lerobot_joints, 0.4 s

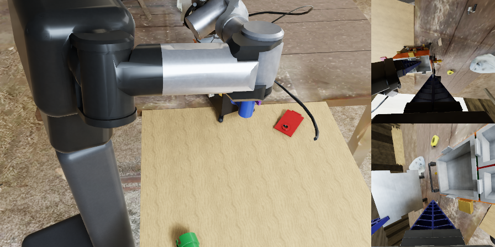R joints -89 -39 78 -104 -58 32 26, 402 171 260, 35 72 -60, -13 -60 -79, 0. L joints -93 88 -60 -115 101 86 -135, 383 236 357, 21 -5 -98, 17 99 -1, 2. Camera -108 -718 895, 32 61 -73, 89 -46 0
{"right_j1.pos": -89.3, "right_j2.pos": -39.4, "right_j3.pos": 78.2, "right_j4.pos": -103.6, "right_j5.pos": -58.4, "right_j6.pos": 31.9, "right_j7.pos": 26.4, "right_grip.pos": 0, "left_j1.pos": -92.9, "left_j2.pos": 88.5, "left_j3.pos": -59.9, "left_j4.pos": -115.3, "left_j5.pos": 101.2, "left_j6.pos": 85.7, "left_j7.pos": -135.0, "left_grip.pos": 2}

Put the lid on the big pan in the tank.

{"right_j1.pos": -89.4, "right_j2.pos": -39.4, "right_j3.pos": 78.2, "right_j4.pos": -103.5, "right_j5.pos": -58.4, "right_j6.pos": 31.9, "right_j7.pos": 26.4, "right_grip.pos": 0, "left_j1.pos": -95.3, "left_j2.pos": 79.5, "left_j3.pos": -61.6, "left_j4.pos": -106.5, "left_j5.pos": 98.3, "left_j6.pos": 89.3, "left_j7.pos": -139.6, "left_grip.pos": 0}
